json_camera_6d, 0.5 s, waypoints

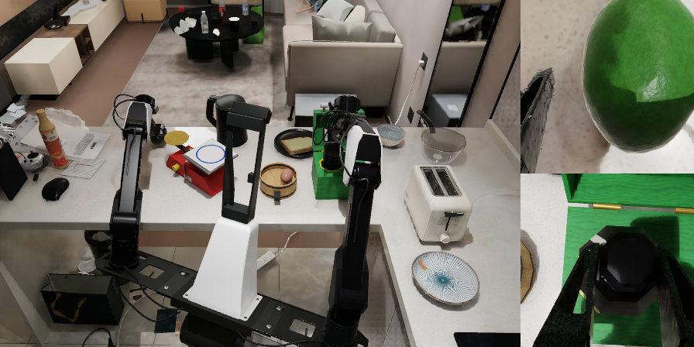R 252 -118 1382, 0 6 100, 100 -1 0, 30. L -438 -156 1729, 5 28 96, 100 4 -6, 84. Camera 1003, -1 -77 -63
{"right": {"position": [0.252, -0.118, 1.382], "rotation": [-0.015, -0.998, 0.063, 1.000, -0.015, 0.000], "gripper": 0.030}, "left": {"position": [-0.438, -0.156, 1.729], "rotation": [0.058, -0.959, 0.279, 0.997, 0.042, -0.062], "gripper": 0.084}}

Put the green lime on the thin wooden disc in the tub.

{"right": {"position": [0.251, -0.099, 1.399], "rotation": [-0.016, -0.997, 0.070, 1.000, -0.016, 0.001], "gripper": 0.000}, "left": {"position": [-0.435, -0.160, 1.731], "rotation": [0.061, -0.963, 0.262, 0.997, 0.046, -0.063], "gripper": 0.029}}
